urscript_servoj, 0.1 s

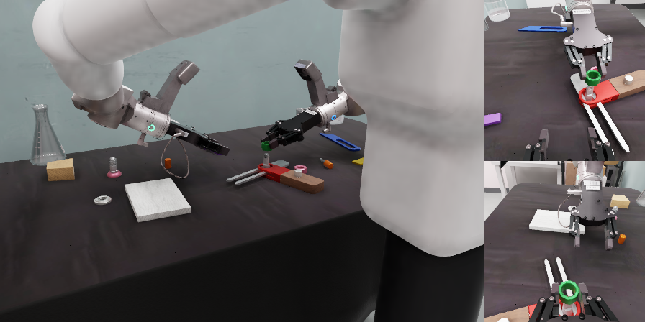R joints 74 33 -117 -56 77 -31 57, 476 -35 79, -6 94 -34, 100 6 1, 27. L joints -69 32 101 -45 -63 -18 -63, 523 71 68, 0 -88 -47, -100 0 0, 53. Camera -321 454 366, 83 -44 -34, -46 -89 0
servoj([1.2944, 0.5726, -2.0438, -0.9753, 1.3431, -0.5401, 1.0008]) # right
rq_move(159) # right
servoj([-1.2002, 0.5511, 1.7582, -0.7888, -1.0919, -0.3119, -1.1059]) # left
rq_move(66) # left

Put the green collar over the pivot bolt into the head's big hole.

servoj([1.2888, 0.5683, -2.0409, -0.9653, 1.3458, -0.5405, 1.0041]) # right
rq_move(255) # right
rq_move(60) # left
